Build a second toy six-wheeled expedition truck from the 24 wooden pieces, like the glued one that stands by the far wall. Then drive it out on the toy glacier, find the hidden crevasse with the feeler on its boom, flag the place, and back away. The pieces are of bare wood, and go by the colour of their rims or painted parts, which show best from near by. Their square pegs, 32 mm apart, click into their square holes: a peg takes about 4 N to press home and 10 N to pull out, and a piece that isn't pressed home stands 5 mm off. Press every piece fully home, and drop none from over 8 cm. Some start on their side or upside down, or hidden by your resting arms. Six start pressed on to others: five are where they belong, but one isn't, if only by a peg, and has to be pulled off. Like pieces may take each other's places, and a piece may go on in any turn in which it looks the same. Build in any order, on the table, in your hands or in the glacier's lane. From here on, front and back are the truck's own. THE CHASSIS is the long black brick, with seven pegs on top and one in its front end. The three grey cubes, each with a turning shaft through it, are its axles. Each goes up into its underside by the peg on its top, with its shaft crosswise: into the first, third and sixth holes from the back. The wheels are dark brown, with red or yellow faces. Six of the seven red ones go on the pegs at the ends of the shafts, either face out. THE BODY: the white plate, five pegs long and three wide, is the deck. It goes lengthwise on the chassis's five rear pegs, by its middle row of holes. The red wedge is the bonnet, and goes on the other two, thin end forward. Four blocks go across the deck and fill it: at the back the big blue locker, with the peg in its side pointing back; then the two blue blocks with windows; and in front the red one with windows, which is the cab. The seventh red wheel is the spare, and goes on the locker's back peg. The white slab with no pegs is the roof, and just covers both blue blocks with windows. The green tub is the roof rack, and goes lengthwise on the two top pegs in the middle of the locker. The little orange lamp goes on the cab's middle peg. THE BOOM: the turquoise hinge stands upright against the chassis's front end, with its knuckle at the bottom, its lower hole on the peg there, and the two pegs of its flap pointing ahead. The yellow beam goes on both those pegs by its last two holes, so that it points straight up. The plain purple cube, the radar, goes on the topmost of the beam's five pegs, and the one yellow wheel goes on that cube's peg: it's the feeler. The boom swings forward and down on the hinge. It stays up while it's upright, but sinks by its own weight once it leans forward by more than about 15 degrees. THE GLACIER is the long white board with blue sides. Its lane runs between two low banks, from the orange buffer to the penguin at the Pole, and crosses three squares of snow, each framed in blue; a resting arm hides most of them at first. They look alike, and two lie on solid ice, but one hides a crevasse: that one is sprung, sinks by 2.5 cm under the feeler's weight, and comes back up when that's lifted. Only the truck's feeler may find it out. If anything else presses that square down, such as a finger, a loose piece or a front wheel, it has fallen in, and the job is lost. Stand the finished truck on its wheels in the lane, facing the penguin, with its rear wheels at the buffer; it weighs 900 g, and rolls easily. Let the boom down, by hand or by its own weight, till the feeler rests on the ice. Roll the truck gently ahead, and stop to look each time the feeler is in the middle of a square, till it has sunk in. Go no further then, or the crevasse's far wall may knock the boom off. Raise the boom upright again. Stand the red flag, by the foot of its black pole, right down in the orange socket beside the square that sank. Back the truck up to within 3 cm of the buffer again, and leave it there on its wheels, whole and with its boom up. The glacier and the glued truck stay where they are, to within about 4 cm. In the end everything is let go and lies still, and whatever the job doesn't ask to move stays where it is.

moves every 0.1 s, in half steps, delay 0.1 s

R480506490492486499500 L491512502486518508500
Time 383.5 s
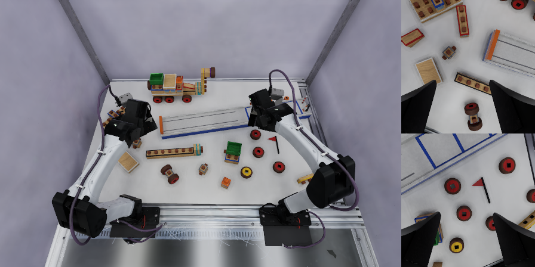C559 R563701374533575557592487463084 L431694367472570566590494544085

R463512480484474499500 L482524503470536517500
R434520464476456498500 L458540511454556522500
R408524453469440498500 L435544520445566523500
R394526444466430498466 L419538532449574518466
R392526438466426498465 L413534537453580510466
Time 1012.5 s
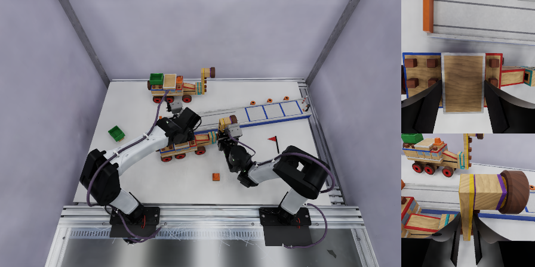C559 R515708374477499597597502523016 L471711367487577563597498522063

R495504506 L511502502500506500490
R496498505 L511500502500506500490
R495492504 L511502502500506500490
R495492504 L511500502500506500490
R495492504 L511502502
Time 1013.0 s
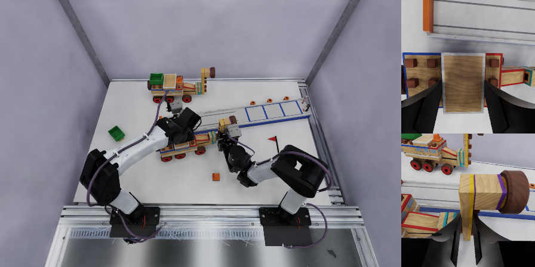C559 R514709374477501597597501523016 L471711367487577563597498522063

R497496502 L511500502
L511502502500506500490
L511502502500506500490
L511502502
R500498497 L511502502500506500490
R499496496 L511502502500506500490
R500496497 L511502502
R500496497 L511500502500506500490
R503496498 L511500502
R500496497 L511502502
R500496497 L511500502500506500490
R502494499 L511500502500506500490
R503494498 L511500502
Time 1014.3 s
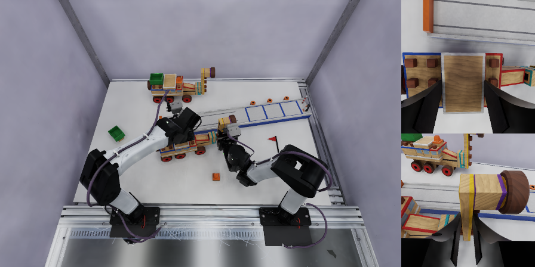C559 R514709374477500597597501523016 L471711367487577563597498522063

R502492499 L511502502500506500490
R502492499 L511502502500506500490
R502496499 L511500502500506500490
L511500502500506500490
L511502502500506500490
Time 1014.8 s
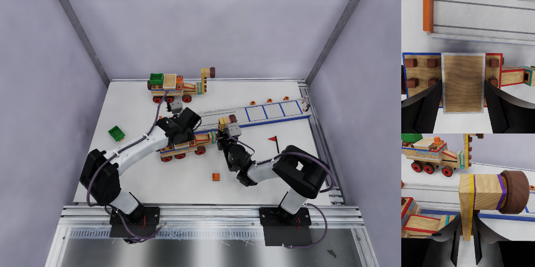C559 R514708374477500597597501523016 L471711367487577563597498522063

L511500502
R496500498 L511502502500506500490
R493500498 L511500502500506500490
R488500497 L511500502500506500490
R485500496 L511500502500506500490
R488502497 L511502502
R489502498 L511500502
R490502497 L511500502
R490502497 L511500502500506500490
R490502497 L511500502500506500490
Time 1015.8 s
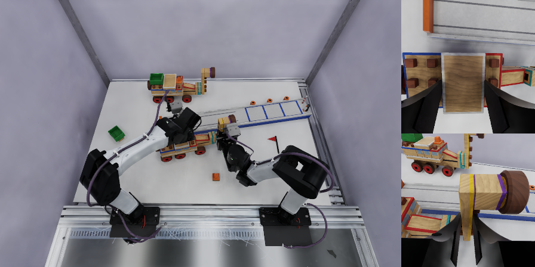C559 R514707374478500597597501522016 L471711367487577563597498522063

R490502497 L511500502500506500490
R492502499 L511502502
R494500499 L511500502500506500490
L511500502
L511502502
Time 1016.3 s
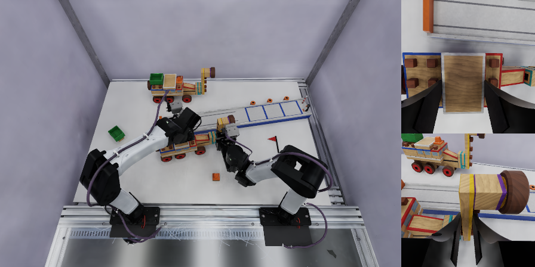C559 R513708374478500598598501522016 L471711367487577563597498522063

L511500502
R494500499 L511500502
R492502499 L511500502500502500490
R488500497 L511500502
R486500495 L511500502500500500490
R486500495 L510500503
R486500495 L508500501
